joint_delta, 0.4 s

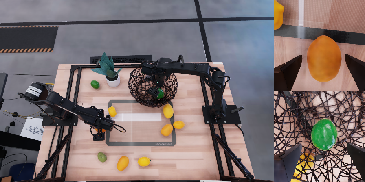R joints -21 116 98 -73 0 10, 137 -107 123, -1 -1 -100, 86 -52 0, 79. L joints -19 89 45 -45 1 -25, -77 243 35, 0 0 -100, -99 -11 0, 79. Camera -292 23 1014, 42 0 -91, -1 -100 -1

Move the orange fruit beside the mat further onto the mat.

R501501623380500503501 L500505495511500500447
